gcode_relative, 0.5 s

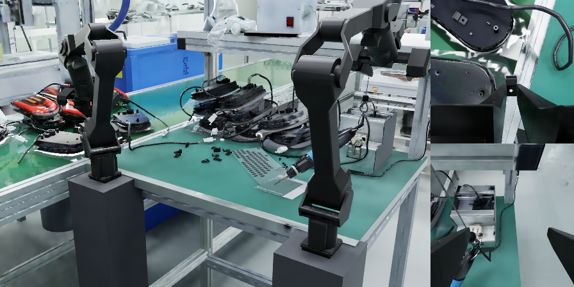R 349 -315 291, 78 -2 -62, -2 -100 0, 85. L 124 480 108, 32 9 -94, 27 -96 0, 10. Camera -777 -592 489, 78 54 -32, 57 -82 0

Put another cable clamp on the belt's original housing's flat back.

T2 G91 G1 X-41.8 Y81.1 Z-25.1 A-0.2 B0.2 C12.9 S6.2
